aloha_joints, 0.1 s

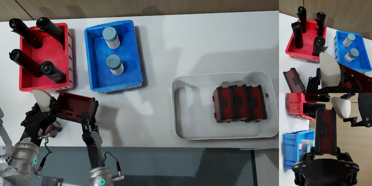R joints 84 18 -128 -94 40 48 -56, 548 10 196, 95 30 -12, 10 8 99, 46. L joints -89 32 104 -101 -124 -22 66, 578 120 241, 82 8 -56, 27 -93 25, 45. Camera 459 -194 861, 25 10 -96, 4 -100 -9
[-1.553, 0.559, 1.807, -1.771, -2.162, -0.387, 1.160, 0.64, 1.471, 0.317, -2.235, -1.642, 0.706, 0.834, -0.977, 0.65]

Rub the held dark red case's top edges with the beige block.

[-1.553, 0.585, 1.827, -1.777, -2.142, -0.401, 1.145, 0.58, 1.471, 0.317, -2.235, -1.642, 0.706, 0.834, -0.978, 0.00]
